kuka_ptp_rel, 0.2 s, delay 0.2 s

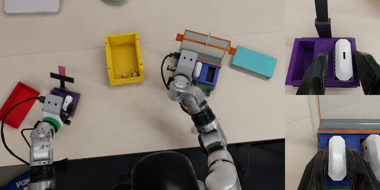R joints -52 -20 10 8 68 43 -72, 402 -170 73, 69 -36 -63, -46 -89 1, 22. L joints -24 59 -5 6 -41 35 -27, 350 246 50, 72 -34 -61, -44 -90 -2, 33. Camera 92 33 930, 26 -5 -96, -18 -98 0

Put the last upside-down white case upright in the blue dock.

R: GRIP(34.3)
L: PTP_REL {A1 0.46, A2 -0.20, A3 0.37, A4 -0.87, A5 -0.24, A6 0.56, A7 1.13}
L: GRIP(0.0)
